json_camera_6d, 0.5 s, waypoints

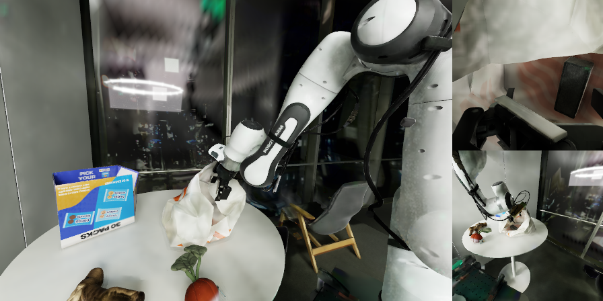R -48 171 760, -39 74 55, 24 66 -71, 87. Camera 436, 4 -99 -14
{"arm": {"position": [-0.048, 0.171, 0.760], "rotation": [0.887, 0.142, 0.439, 0.245, 0.662, -0.708], "gripper": 0.087}}

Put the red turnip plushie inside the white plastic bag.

{"arm": {"position": [0.010, 0.140, 0.656], "rotation": [0.966, 0.255, 0.040, -0.140, 0.647, -0.749], "gripper": 0.088}}
